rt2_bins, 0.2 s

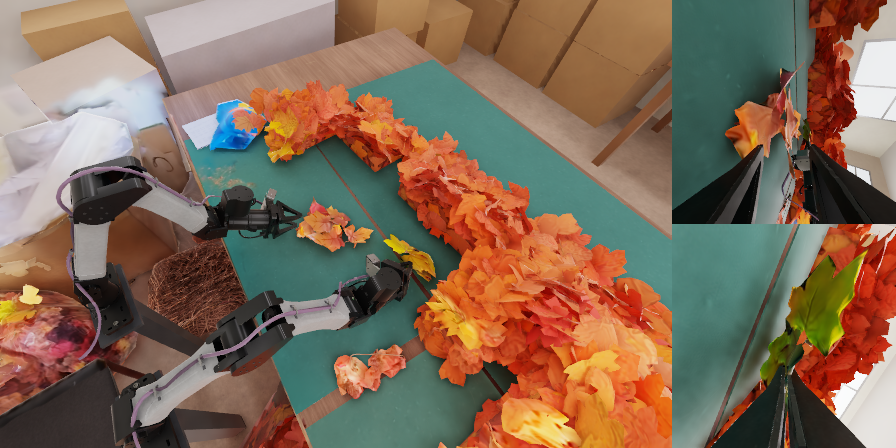R 696 -222 51, 93 16 -33, 24 40 89, 1. L 518 78 68, 86 -30 -41, 39 -14 91, 42. Camera 323 -406 838, 31 44 -84, 81 -58 0

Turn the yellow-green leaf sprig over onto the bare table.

0 128 128 128 128 128 128 255 128 128 128 128 128 128 135
